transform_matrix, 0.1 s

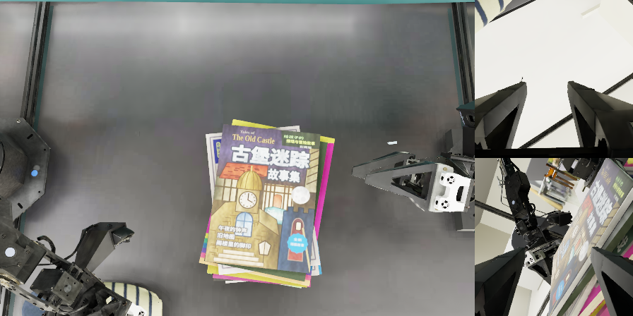R -39 -168 236, 12 99 8, 39 3 -92, 52. L -274 169 139, -51 -45 -73, -2 -85 53, 31. Camera -169 0 809, 25 2 -97, 2 -100 -2
right matrix: 0.913 0.391 0.117 -0.039 -0.140 0.032 0.990 -0.168 0.383 -0.920 0.084 0.236; gripper: 0.052
left matrix: 0.859 -0.022 -0.511 -0.274 -0.287 -0.847 -0.447 0.169 -0.423 0.531 -0.734 0.139; gripper: 0.031

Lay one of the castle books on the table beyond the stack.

right matrix: 0.936 0.334 0.112 -0.046 -0.128 0.026 0.991 -0.173 0.329 -0.942 0.067 0.224; gripper: 0.051
left matrix: 0.876 -0.044 -0.481 -0.252 -0.274 -0.865 -0.420 0.146 -0.398 0.500 -0.769 0.168
